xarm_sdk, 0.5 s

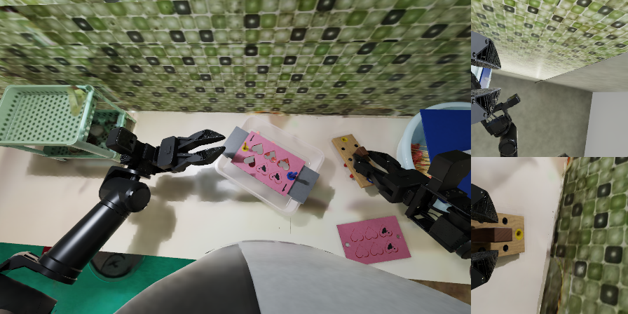R 309 -299 65, 74 19 -65, 26 -97 1, 34. L 277 110 224, 14 -93 35, -98 -8 18, 23. Camera 144 44 607, 26 8 -96, 6 -100 -6
right.set_servo_cartesian([309.3, -299.2, 65.2, 179.3, -49.5, 15.4])
right.set_gripper_position(315)
left.set_servo_cartesian([276.8, 110.5, 224.1, 27.4, -67.0, 69.4])
left.set_gripper_position(210)

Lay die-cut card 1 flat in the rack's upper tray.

right.set_servo_cartesian([297.2, -301.2, 103.1, 179.4, -49.5, 15.4])
right.set_gripper_position(330)
left.set_servo_cartesian([276.9, 110.6, 224.3, 27.4, -67.0, 69.4])
left.set_gripper_position(212)
